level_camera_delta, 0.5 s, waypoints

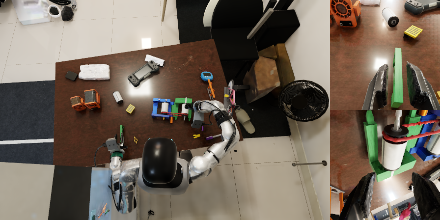R 132 972 332, -33 90 29, -92 -37 10, 50. L -267 1005 181, -7 31 95, 100 -1 7, 27. Camera 1078, -1 95 31, 100 1 0

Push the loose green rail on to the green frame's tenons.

R500500500500500500499 L503514500500500500499
